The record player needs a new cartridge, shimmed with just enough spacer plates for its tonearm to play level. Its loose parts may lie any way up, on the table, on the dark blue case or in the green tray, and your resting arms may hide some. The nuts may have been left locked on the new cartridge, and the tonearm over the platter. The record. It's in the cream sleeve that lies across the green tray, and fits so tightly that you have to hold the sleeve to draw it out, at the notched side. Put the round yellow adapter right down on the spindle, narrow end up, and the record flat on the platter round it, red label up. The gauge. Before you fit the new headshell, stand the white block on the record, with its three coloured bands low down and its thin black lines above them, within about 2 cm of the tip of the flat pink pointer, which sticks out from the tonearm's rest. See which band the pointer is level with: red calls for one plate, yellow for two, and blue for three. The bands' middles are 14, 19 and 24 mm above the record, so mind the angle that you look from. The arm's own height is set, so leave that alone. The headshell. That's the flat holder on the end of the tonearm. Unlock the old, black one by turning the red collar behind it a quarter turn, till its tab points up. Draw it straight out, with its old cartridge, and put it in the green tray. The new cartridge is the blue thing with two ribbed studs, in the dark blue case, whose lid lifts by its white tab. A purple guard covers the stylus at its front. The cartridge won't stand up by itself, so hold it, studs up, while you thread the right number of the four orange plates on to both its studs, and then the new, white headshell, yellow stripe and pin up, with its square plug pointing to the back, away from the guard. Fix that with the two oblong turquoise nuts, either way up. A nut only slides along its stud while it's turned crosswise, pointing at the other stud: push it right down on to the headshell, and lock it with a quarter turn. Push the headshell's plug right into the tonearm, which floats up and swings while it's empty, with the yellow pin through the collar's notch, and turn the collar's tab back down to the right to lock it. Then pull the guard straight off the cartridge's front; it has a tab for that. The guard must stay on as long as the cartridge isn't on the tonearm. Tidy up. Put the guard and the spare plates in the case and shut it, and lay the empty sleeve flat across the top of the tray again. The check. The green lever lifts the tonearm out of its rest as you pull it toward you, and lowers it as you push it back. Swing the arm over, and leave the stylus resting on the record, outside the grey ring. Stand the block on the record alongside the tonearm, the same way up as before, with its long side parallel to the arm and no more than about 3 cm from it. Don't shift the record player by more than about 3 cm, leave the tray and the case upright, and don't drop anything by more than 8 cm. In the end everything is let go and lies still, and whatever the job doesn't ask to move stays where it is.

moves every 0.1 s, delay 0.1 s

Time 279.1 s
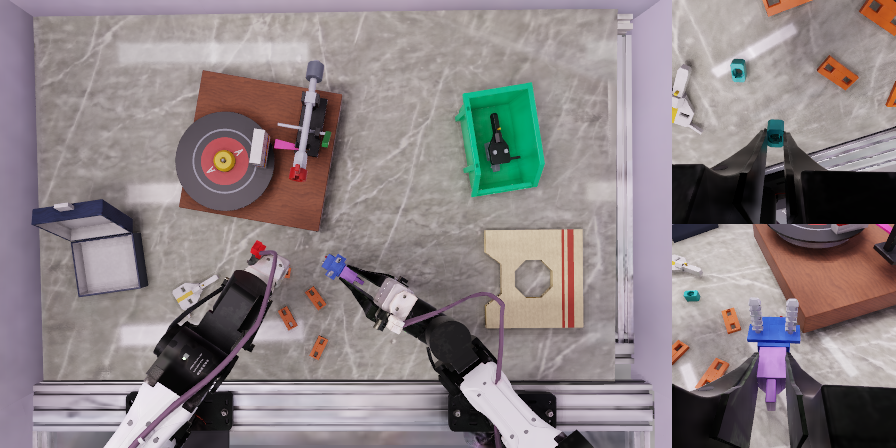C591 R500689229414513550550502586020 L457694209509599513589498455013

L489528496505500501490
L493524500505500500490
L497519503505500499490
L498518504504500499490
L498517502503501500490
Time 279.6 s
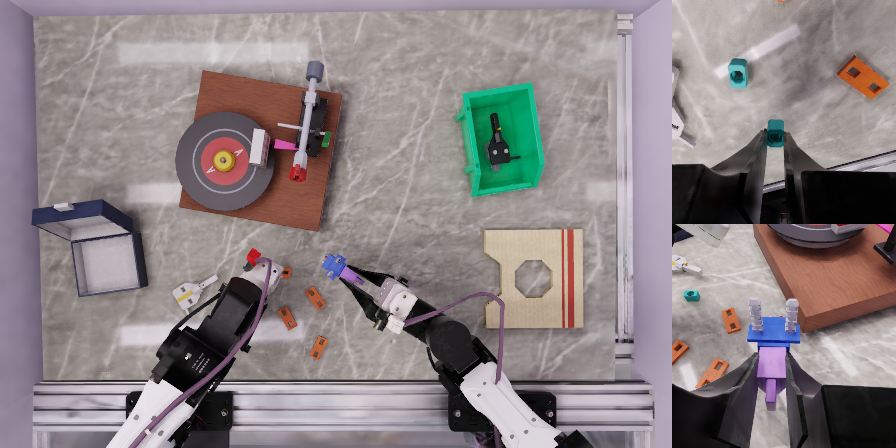C591 R500689229414513550550502586020 L454703207509598516589499455013

L497517501
L497517499
L496517498
L496516497
L496516497
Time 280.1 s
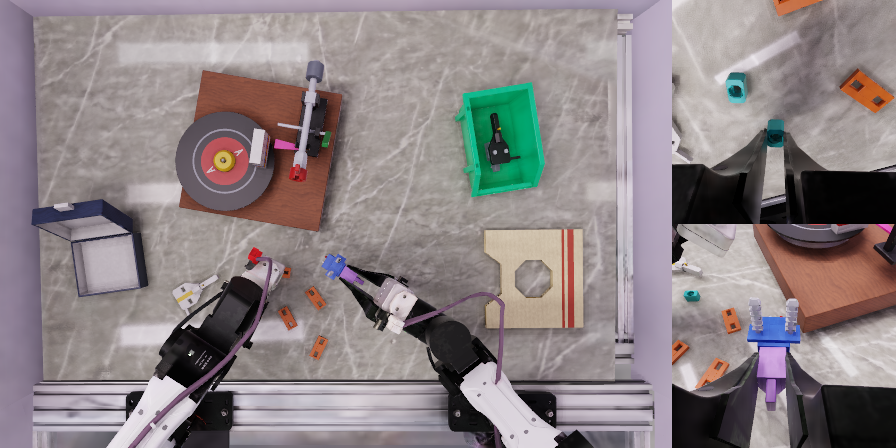C591 R500689229414513550550502586020 L454706208510598517589499455013

L496514497
L495512497
L495510497
L495509496
L495509496
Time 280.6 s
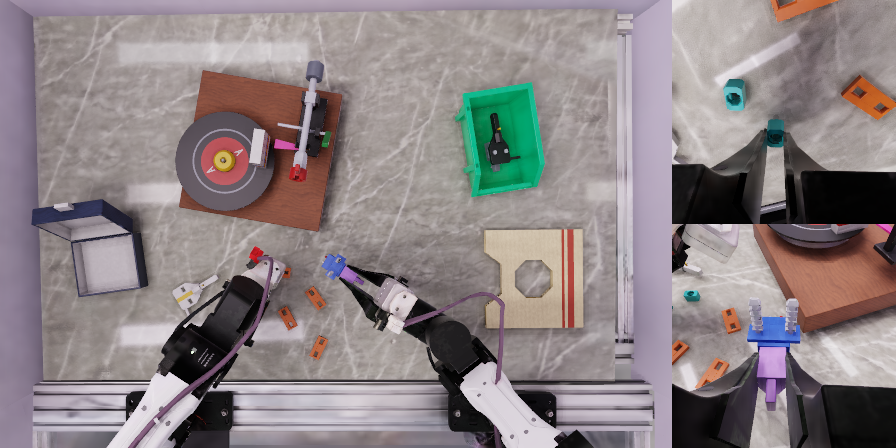C591 R500689229414513550550502586020 L455708208510598518589499454013

L495509495
L495507496
L497504498
hold
hold
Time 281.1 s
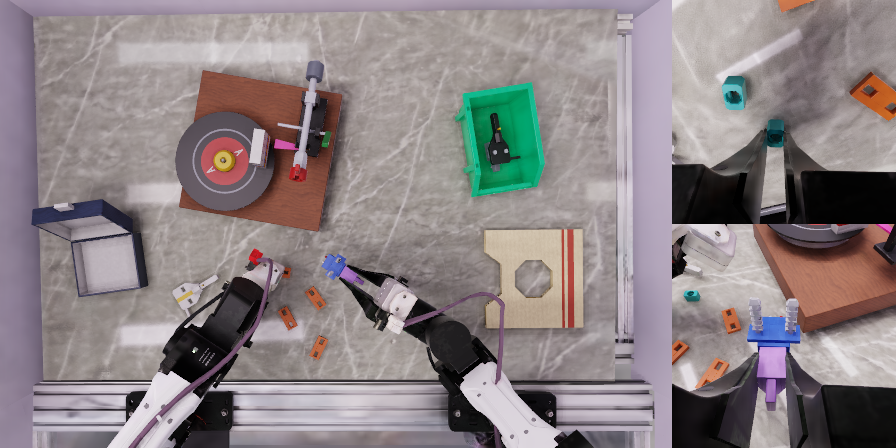C591 R500689229414513550550502586020 L453710207508598517589501454013

hold
hold
hold
L500500499500500500514
L500500499500500500510
L500500499500499500509
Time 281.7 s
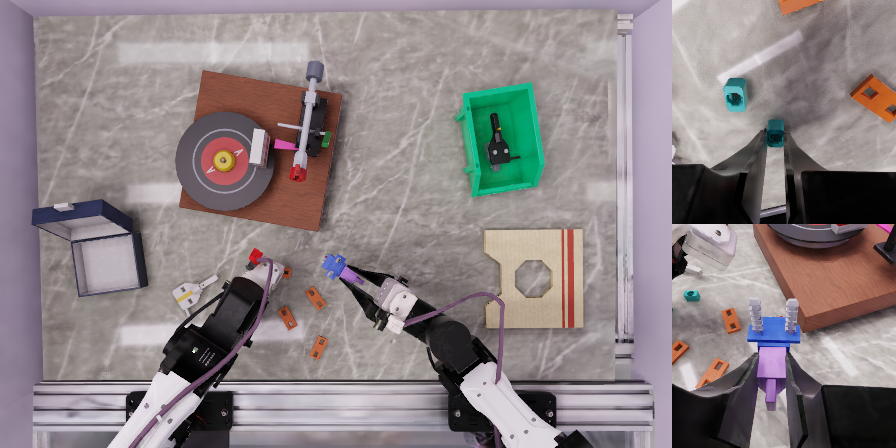C591 R500689229414513550550502586020 L453710207508598518589501454022

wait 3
L500493500
L499486501
L504477506500497500500
L509469512500495500500
L520470527500491499500
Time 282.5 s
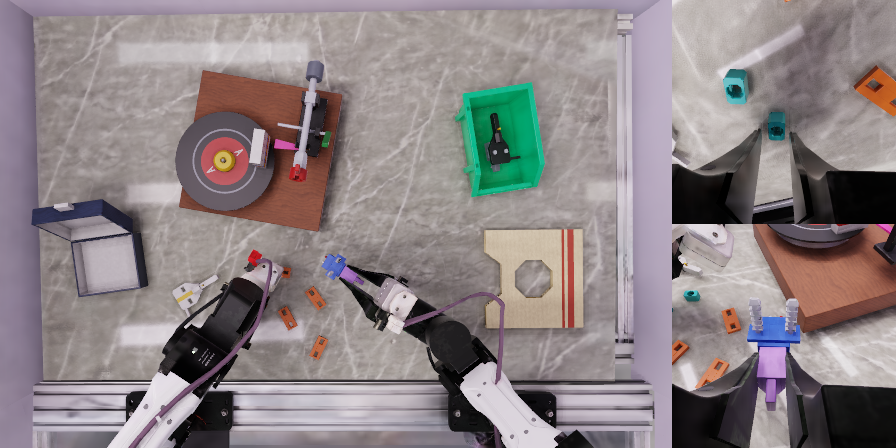C591 R500689229414513550550502586020 L453708207507598516589501455023

L526478534499486499500
L525491531496485501500
L523495527495484501540
L521493524496485501540
L521490523498486500535
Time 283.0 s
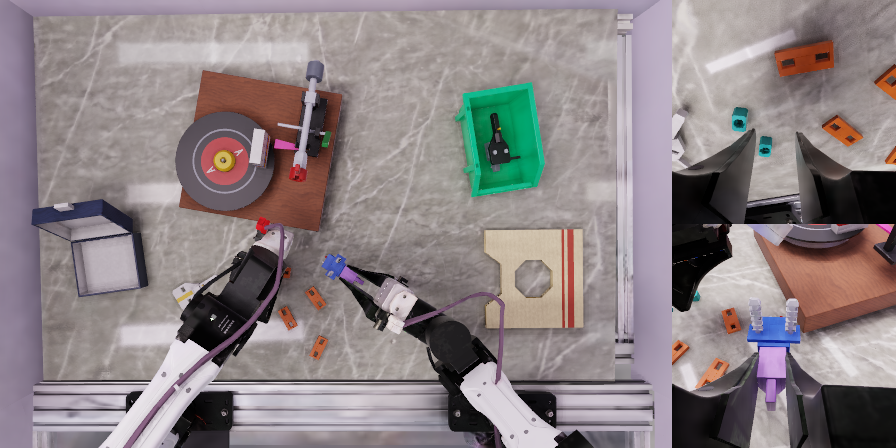C591 R500689229414513550551502586020 L461704219505599515595501467046

L518491520499488500507
L515492515498490500500
L510493508498493500500
L509497506499495500500
L507499504499496500500
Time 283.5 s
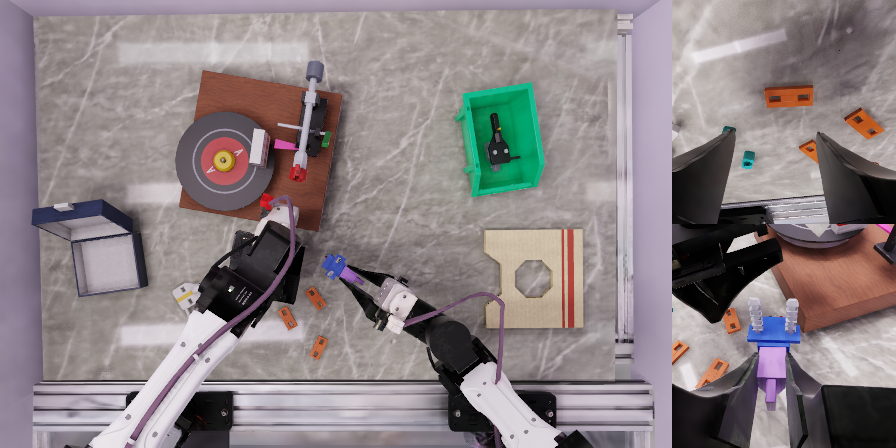C591 R500689229414513550550502586020 L466703225503599514598500479066

L508501506500496500500
L509502507500497500500
L510501509501497500500
L511500511501497499500
L511498510502498499500
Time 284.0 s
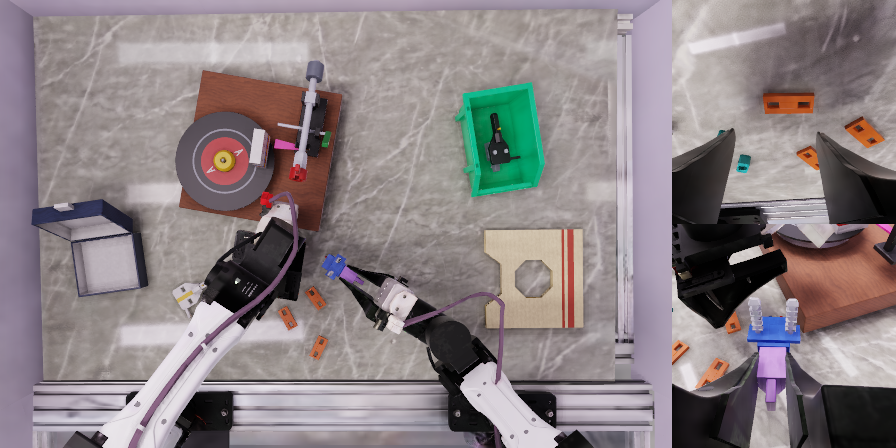C591 R500689229414513550550502586020 L467706226501599511598501483066

L510496509502498499500
L509495507502499499500
L508494507
L508494506
L507495506
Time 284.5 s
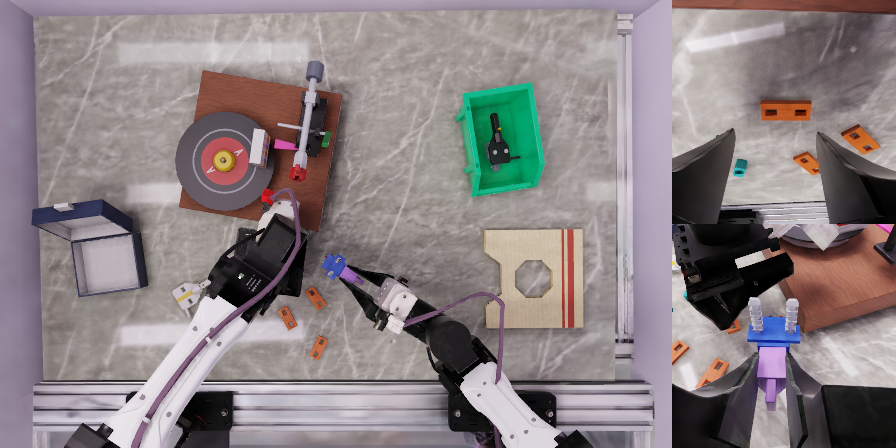C591 R500689229414513550551502586020 L468706227501599511599501484066

L506495505
L503497502
L501499499
L499500498
L499501498
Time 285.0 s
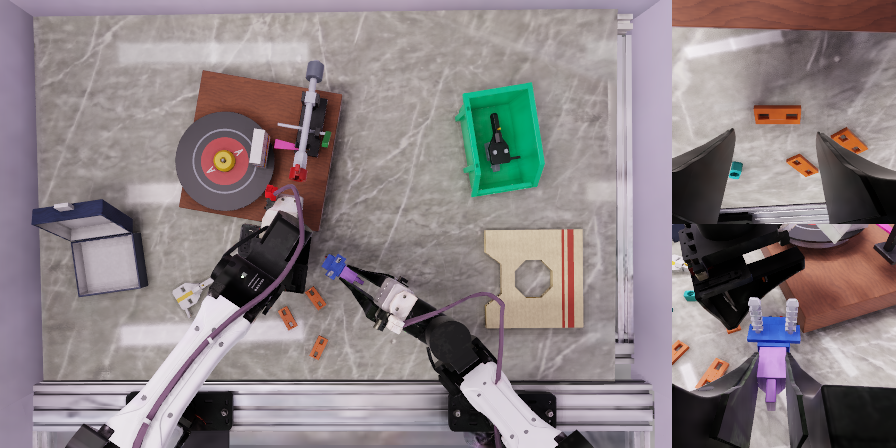C591 R500689229414513550551502586020 L470705229502599514599500484066

hold
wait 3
L500505500
L500509500
L500510499
L500512500
